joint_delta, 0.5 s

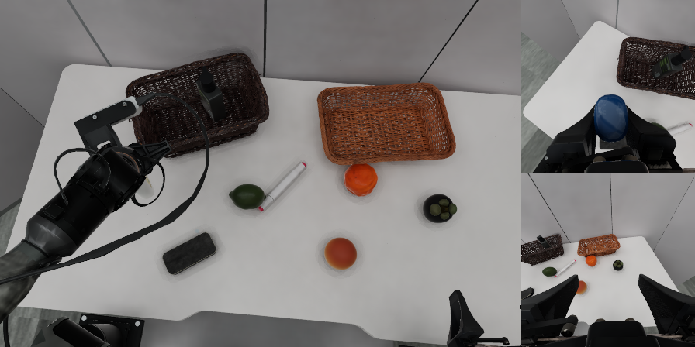R joints 1 1 -28 -1 59 7, 117 -302 280, 88 3 -48, -1 -100 -9, 100. L joints -23 79 -56 30 59 -72, 301 280 223, 40 29 -87, 58 -82 -1, 34. Camera 69 21 855, 35 3 -94, 9 -100 0

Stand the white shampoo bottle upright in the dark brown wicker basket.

L511507410475560571466
